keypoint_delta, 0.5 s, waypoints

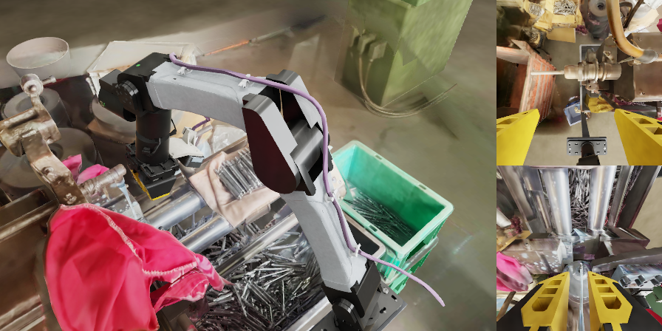R -188 583 482, -18 97 -14, 63 0 -78, 20. L -511 410 78, -28 89 37, 78 -1 63, 93. Camera 706, 0 73 68, 100 1 0

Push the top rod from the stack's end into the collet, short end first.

R504502501504502504509501497 L500500500
